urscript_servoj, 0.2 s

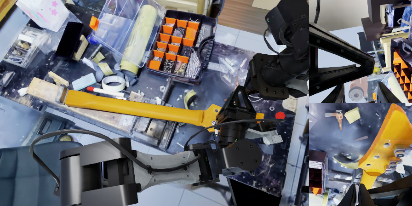R joints 27 112 110 -83 -15 108, 327 -98 195, -4 28 -96, -99 -17 -1, 5. L joints -69 114 62 47 -66 93, 310 -72 199, 100 -5 -4, -3 16 -99, 35. Camera 70 40 721, 32 16 -93, 20 -97 -10
servoj([0.4655, 1.9542, 1.9205, -1.4454, -0.2665, 1.8763]) # right
rq_move(242) # right
servoj([-1.2084, 1.9982, 1.0770, 0.8180, -1.1587, 1.6301]) # left
rq_move(164) # left

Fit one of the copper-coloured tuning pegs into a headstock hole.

rq_move(255) # right
servoj([-1.2084, 1.9997, 1.0770, 0.8220, -1.1583, 1.6329]) # left
rq_move(228) # left
